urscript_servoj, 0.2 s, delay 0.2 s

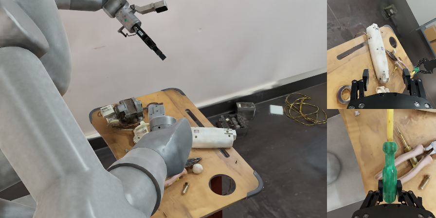R joints 29 60 -73 -108 31 36 22, 283 -137 93, 11 46 -88, 94 -33 -6, 22. L joints -26 55 37 -72 -64 40 -53, 466 234 231, 32 -84 -45, -50 -55 67, 59. Camera 44 -714 795, 33 72 -62, 91 -42 0
servoj([0.5092, 1.0422, -1.2737, -1.8936, 0.5339, 0.6248, 0.3917]) # right
rq_move(175) # right
servoj([-0.4544, 0.9523, 0.6419, -1.2580, -1.1183, 0.7008, -0.9189]) # left
rq_move(39) # left

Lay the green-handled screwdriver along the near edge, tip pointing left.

servoj([0.5919, 1.0949, -1.3889, -1.9388, 0.3234, 0.6495, 0.5355]) # right
rq_move(255) # right
servoj([-0.4536, 0.9523, 0.6403, -1.2579, -1.1176, 0.7016, -0.9194]) # left
rq_move(36) # left
